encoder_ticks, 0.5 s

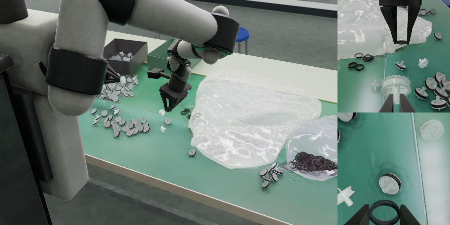R joints -60 39 -77 -91 25 38 -40, 439 -111 73, 2 27 -96, 98 -20 -4, 23. L joints -25 39 -40 -63 45 -33 -81, 461 104 125, -4 -99 -11, -100 4 -2, 4. Camera -441 -506 692, 76 34 -55, 41 -91 0
1370,2491,1170,1018,2338,2481,1596,23,1759,2487,1594,1330,2565,1676,1128,4

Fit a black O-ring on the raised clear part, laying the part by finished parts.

1413,2577,1231,913,2431,2301,1620,13,1759,2487,1594,1330,2565,1676,1128,0
